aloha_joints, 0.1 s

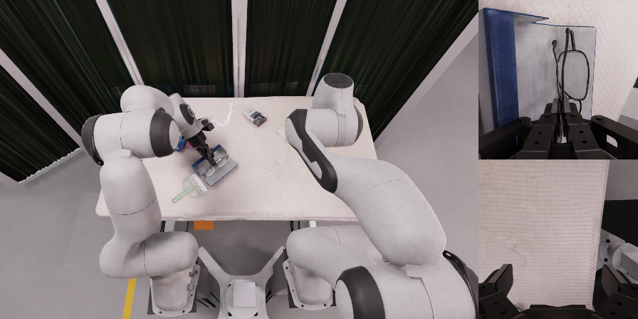R joints 1 -39 1 -154 0 112 46, 323 -244 296, -4 0 -100, -100 0 4, 85. L joints 4 30 -8 -120 -28 115 17, 433 109 46, -51 -46 -73, -53 -51 68, 3. Camera -144 14 1122, 48 -2 -88, -4 -100 0
[0.066, 0.521, -0.148, -2.095, -0.495, 2.002, 0.300, 0.04, 0.009, -0.688, 0.011, -2.684, 0.004, 1.953, 0.802, 1.00]

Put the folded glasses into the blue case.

[0.064, 0.529, -0.148, -2.099, -0.497, 2.024, 0.306, 0.00, 0.009, -0.688, 0.011, -2.684, 0.004, 1.953, 0.802, 1.00]
